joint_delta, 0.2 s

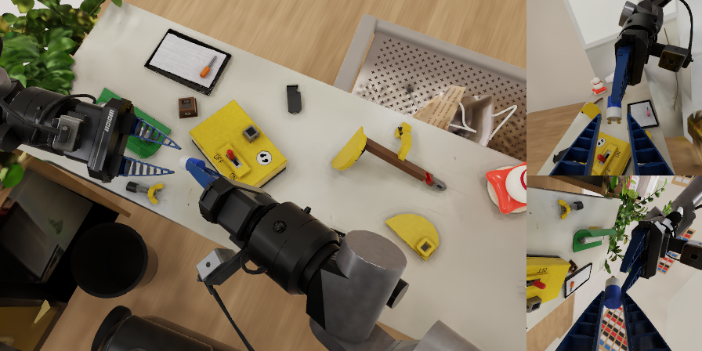R joints -83 -87 91 -132 142 1 21, 358 -9 215, 33 86 -40, -23 48 84, 21. L joints -41 68 -51 -99 -5 -50 39, 358 40 210, 6 -100 1, -96 -6 -29, 32. Camera 228 -157 758, 27 10 -96, 35 -94 0

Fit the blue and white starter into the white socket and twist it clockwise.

R500500500500500500500479 L491496500519482483518515
